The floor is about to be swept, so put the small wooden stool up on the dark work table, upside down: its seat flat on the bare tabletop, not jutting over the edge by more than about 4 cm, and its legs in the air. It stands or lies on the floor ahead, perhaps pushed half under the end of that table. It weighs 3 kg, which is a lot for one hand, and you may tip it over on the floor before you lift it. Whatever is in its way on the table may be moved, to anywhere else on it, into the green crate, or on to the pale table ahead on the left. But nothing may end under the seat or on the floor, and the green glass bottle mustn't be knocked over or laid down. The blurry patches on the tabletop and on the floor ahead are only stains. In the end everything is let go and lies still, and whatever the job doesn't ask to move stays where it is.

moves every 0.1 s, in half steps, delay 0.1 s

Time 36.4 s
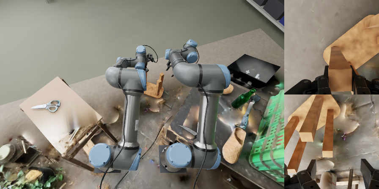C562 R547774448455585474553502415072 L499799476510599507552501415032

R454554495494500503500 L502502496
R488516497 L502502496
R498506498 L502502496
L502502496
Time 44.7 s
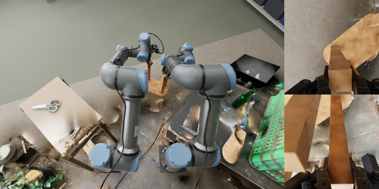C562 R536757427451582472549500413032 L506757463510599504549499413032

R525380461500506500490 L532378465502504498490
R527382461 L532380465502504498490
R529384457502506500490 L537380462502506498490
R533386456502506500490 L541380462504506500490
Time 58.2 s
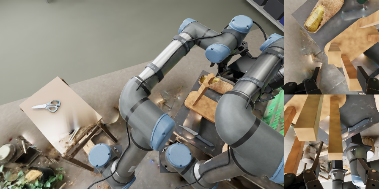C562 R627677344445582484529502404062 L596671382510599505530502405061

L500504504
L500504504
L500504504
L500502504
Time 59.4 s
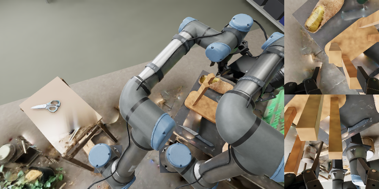C562 R628676345445582484530502404062 L595670382510599505530502405061

hold
hold
hold
hold
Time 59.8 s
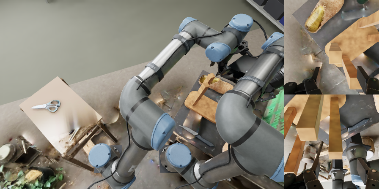C562 R628676345445582484530502404062 L595671382510599505530502405061

hold
hold
hold
hold
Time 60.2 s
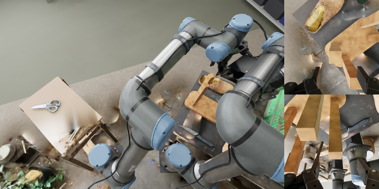C562 R628676345445582484530502404062 L595671382510599505530502405061

hold
hold
hold
hold
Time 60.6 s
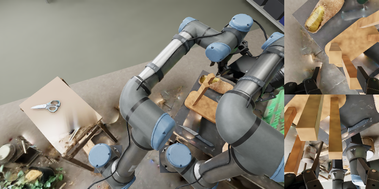C562 R628676345445582484530502404062 L595671382510599505530502405061

done
